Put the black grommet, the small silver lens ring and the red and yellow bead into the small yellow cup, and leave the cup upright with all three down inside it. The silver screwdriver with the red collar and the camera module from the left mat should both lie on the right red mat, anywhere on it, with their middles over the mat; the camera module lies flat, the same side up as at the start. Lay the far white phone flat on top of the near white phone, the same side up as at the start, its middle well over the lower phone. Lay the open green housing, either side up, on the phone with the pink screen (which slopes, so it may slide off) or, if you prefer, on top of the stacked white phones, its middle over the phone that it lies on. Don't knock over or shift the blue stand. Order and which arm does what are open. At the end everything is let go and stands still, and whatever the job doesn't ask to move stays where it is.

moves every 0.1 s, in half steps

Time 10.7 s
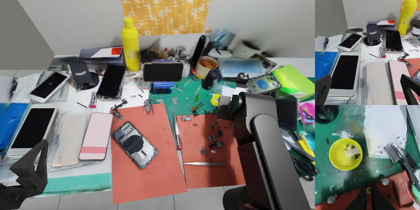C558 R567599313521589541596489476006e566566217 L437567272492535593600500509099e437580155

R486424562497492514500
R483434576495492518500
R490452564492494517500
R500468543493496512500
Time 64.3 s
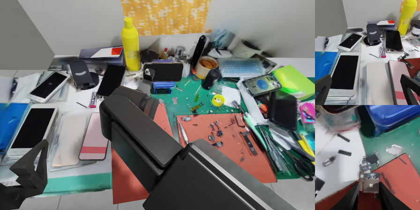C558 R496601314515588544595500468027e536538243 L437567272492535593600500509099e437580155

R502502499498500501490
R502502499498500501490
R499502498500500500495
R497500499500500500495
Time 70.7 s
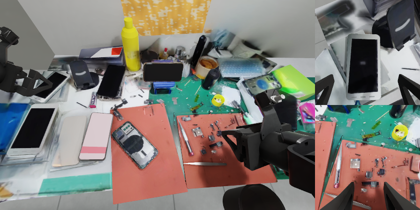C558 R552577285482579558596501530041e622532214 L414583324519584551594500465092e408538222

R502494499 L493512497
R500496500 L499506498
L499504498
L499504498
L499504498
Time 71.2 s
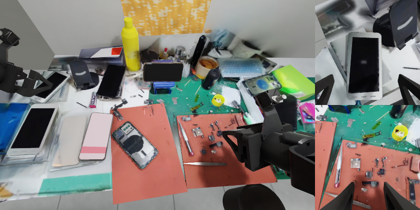C558 R552576285481579558595501530041e622531214 L414584324518584550594500465092e408537223

L499504498
hold
hold
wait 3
L498510508
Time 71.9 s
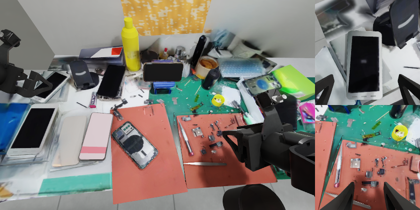C558 R552576285481579558595501530041e622531214 L413585324518585550594501465092e408537223

L496520515
L498528511
L509530506
L516526502
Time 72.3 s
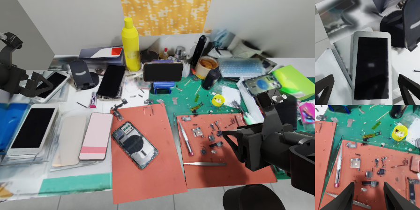C558 R552576285481579558595501530041e622531214 L411588326517584551594502466092e408533226

L516522502
L511514505
L511514505
L512512504
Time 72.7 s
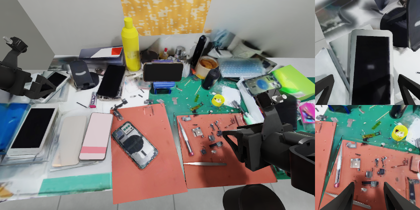C558 R552576285481579558595501530041e622531214 L412591327517585550594501466092e410530229

L514514503
L514514503
L512512504
L512510504
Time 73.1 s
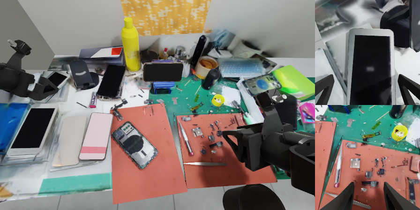C558 R552576285481579558595500530041e622531214 L412593327517585550594501466092e411528231

L511506502
L512504499
L512504499
L512500504e506496506
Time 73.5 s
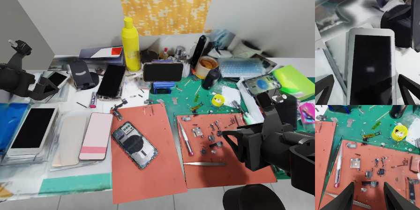C558 R552576285481579558595500530041e622531214 L412594327517585550594501466092e411527232

L512500504e506494506
L507502500
hold
hold
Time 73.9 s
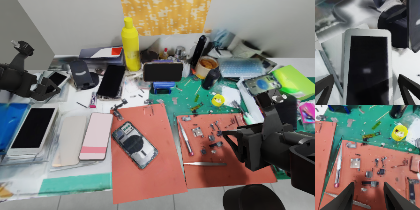C558 R552576285481579558595500530041e622531214 L413594327518585550594501465092e412526232

hold
hold
L503500501500500500492
L501500502500502500492
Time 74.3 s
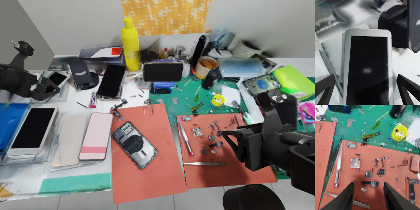C558 R552576285481579558595500530041e622531214 L413594327518585550594501465089e412526232

L501498502502502499485
L499500498497500499485
L499502498500500500485
L498500501500498500485
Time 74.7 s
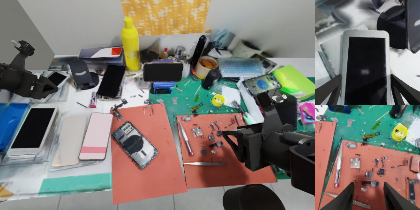C558 R552576285481579558595500530041e622531214 L414594328518585550594501465069e412525233

L500500500500500500485
L500498500502500499485
L499502498500500500492
L498498501502500499492
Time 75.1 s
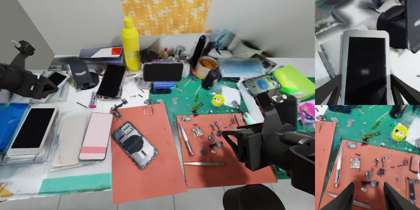C558 R552576285481579558595500530041e622531214 L414594328518585550593501465068e412526232

L497476499500500500492
L497456499
L500432486507494500490
L495416470507486500490
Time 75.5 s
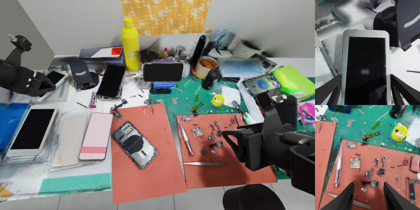C558 R552576285481579558595500530041e622531214 L415590325517587546594499467068e410532228

L502438448513486501490
L511456440513482501490
L513474436510482501490
L513480436510484501490
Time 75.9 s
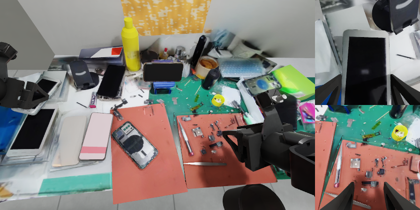C558 R552576285481579558595500530041e622531214 L416586311509587549598500482068e408551209

L510480436510482501490
L511478437510482501490
L512486435507480500490
L517488438507482500490
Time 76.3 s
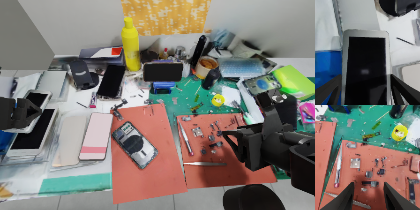C558 R552576285481579558595500530041e622531214 L417586298501586551600501497068e410561196

L521490448507486500490
L515500464504492499490
L507508478504494499490
L501512487
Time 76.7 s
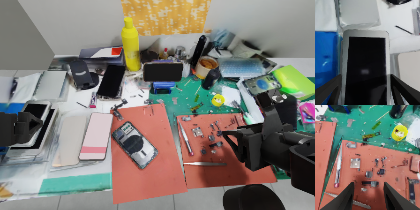C558 R552576285481579558595500530041e622531214 L419588291498585552600501503068e412565190

L502514492e494502487
L502512499e491498494
L500512500
L493516497
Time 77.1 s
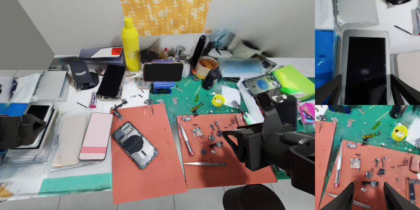C558 R552576285481579558595500530041e622531214 L420589291498584554600500504068e412566188

L492520496
L493526493
L494526494
L494520494
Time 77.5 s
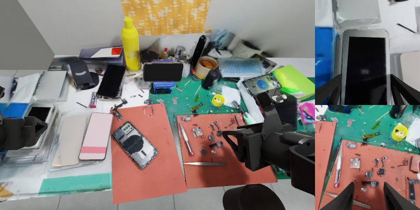C558 R552576285481579558595500530041e622531214 L420592291498584554600500505068e412566187

L495512496
L498508497
L498506497
L496506498
L496506498
L495504496
L495504496
L496504498
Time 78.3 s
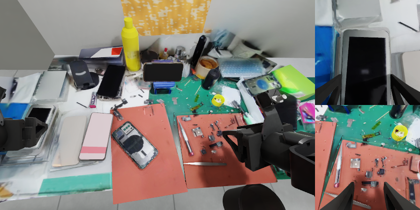C558 R552576285481579558595500530041e622531214 L419593290497584554600500504068e412566187

L499504498
L501504497
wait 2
L501502497500500500529
L502502499500500500529
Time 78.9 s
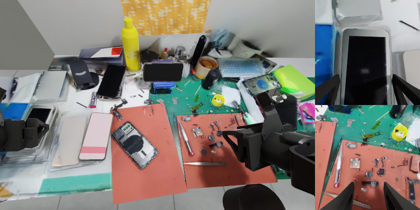C558 R552576285481579558595500530041e622531214 L419593290497584553600500505075e412566187

L500500500500500500521
L501494504
L501492504
L501492504
L501494504
L502468503
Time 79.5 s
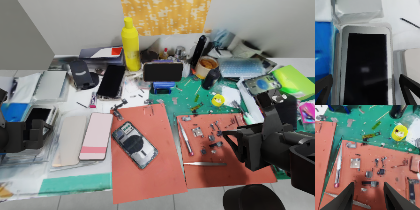C558 R552576285481579558595500530041e622531214 L419594289497585552600500505095e412566187

L502442503
L523422509499494498500
L544416512494486494500
L579444510489484491500
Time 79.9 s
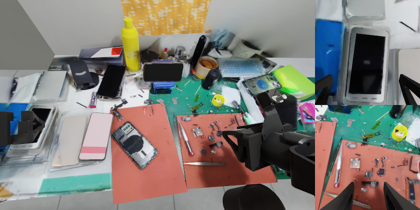C558 R552576285481579558595500530041e622531214 L421584288494590544599500514095e412564193

L609474509483484485500e557502561
L616492505477482484500e461430586
L600492506476480489500
L562492500471480507500
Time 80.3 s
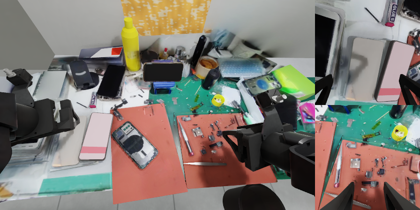C558 R552576285481579558595500530041e622531214 L443583288501596527594489532095e411553209

L561498498472478504500
L585502501473482499500
L594506498473480492500e554432589
L590500503474480493500
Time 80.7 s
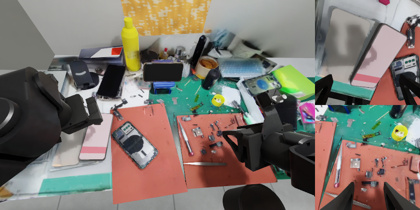C558 R552576285481579558595500530041e622531214 L458584286503600506587494549095e414534228

L589492508476480492500
L592500504475478490500
L588506502474478493500
L582522501482484495500
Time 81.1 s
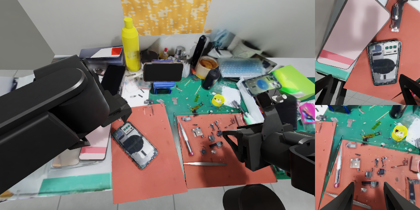C558 R552576285481579558595500530041e622531214 L473584285510599490579498562095e426529238

L574536506493492500500
L565542500496496498500
L555546492495498496500e549520501
L534532494e528506503
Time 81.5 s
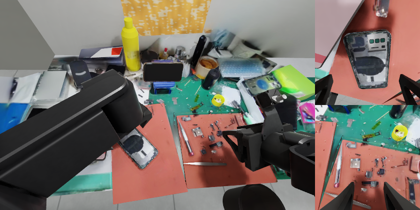C558 R552576285481579558595500530041e622531214 L486593285511599487577500564095e439532240

L518512505
L516504502
L519500500
L514498500
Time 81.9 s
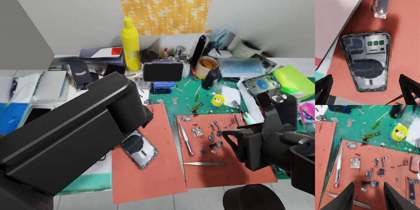C558 R552576285481579558595500530041e622531214 L486594285510599487576501565095e440532240

L513498501
L514498500
L514498500
L512496499
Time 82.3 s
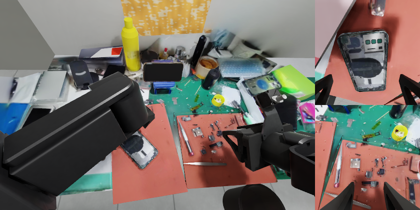C558 R552576285481579558595500530041e622531214 L487594285510599487577501564095e441532240

L506498501
hold
hold
hold
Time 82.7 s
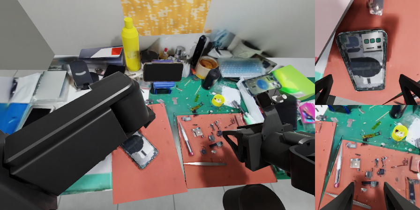C558 R552576285481579558595500530041e622531214 L488594285510599487577501564095e441532240

hold
L504508495
L505516489
L506520487
L502520489
